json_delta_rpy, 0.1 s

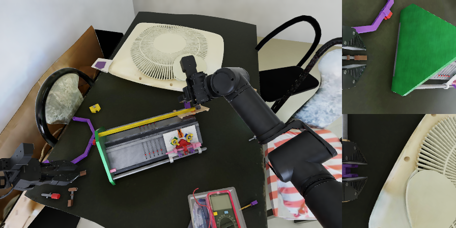R 683 -61 85, 52 10 -85, 20 -98 1, 25. L 421 401 51, 22 -61 -76, -94 -34 0, 28. Camera 142 78 750, 57 -8 -82, -13 -99 0

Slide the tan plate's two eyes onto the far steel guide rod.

{"right": {"position": {"x": -1.6, "y": 7.9, "z": -0.5}, "rotation": {"roll": 0.4, "pitch": 0.1, "yaw": -0.1}, "grip": 0.00}}
